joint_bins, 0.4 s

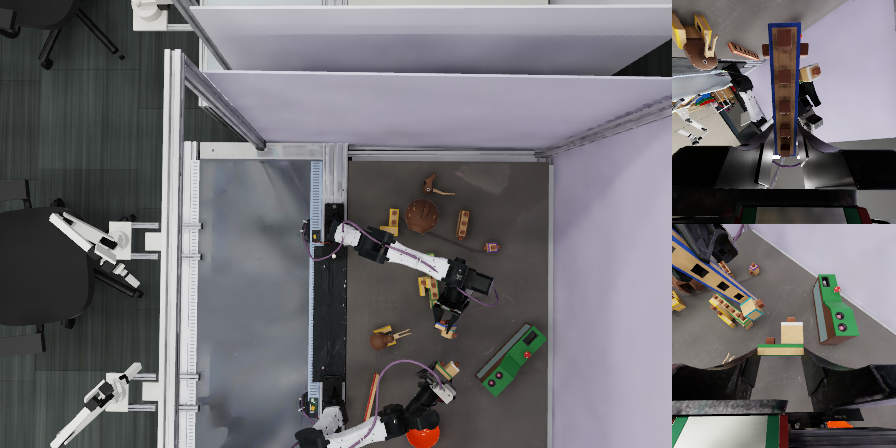R joints 15 72 52 -4 -28 -14, 353 -137 209, 65 66 -38, 72 -69 2, 63. L joints -19 113 105 -62 59 -86, 347 15 257, -11 -87 -48, 86 -33 40, 31. Camera 56 289 2009, -3 2 -100, 100 1 -3

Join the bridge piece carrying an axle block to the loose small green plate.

151 124 113 149 139 129 62 127 128 130 121 128 114 0
